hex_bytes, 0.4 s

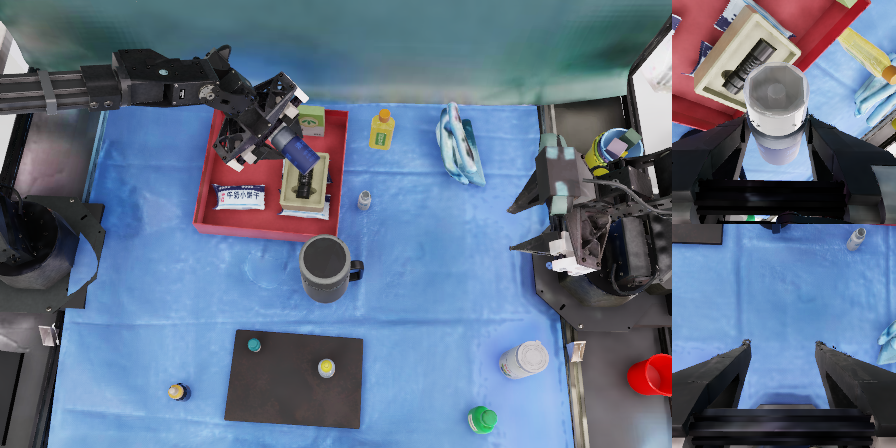R 248 698 260, -57 82 2, 2 -1 100, 46. L -69 784 433, 45 89 7, 70 -40 60, 38. Camera 942, 1 94 35, 100 -1 0

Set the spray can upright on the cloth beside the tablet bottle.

80080080080080080055F4DE95E88670D87AD49FFF
